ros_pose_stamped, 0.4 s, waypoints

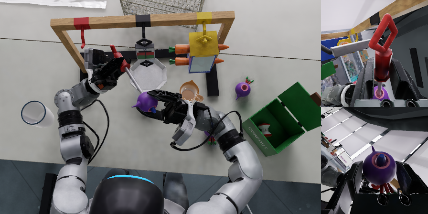R 262 7 265, 4 86 50, 50 -45 74, 48. L 363 73 248, 38 -68 62, -28 56 78, 18. Camera 86 -43 927, 24 2 -97, 10 -100 0
right_pose: {position: {x: 0.2622, y: 0.0074, z: 0.2651}, orientation: {x: -0.143, y: -0.477, z: -0.840, w: 0.214}}
right_gripper: {position: 0.0477}
left_pose: {position: {x: 0.3625, y: 0.0731, z: 0.2477}, orientation: {x: 0.418, y: 0.114, z: 0.214, w: 0.875}}
left_gripper: {position: 0.0178}

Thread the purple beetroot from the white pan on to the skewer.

right_pose: {position: {x: 0.2912, y: 0.0278, z: 0.2587}, orientation: {x: -0.145, y: -0.478, z: -0.840, w: 0.213}}
right_gripper: {position: 0.0037}
left_pose: {position: {x: 0.3629, y: 0.0728, z: 0.2471}, orientation: {x: 0.420, y: 0.115, z: 0.214, w: 0.874}}
left_gripper: {position: 0.0006}
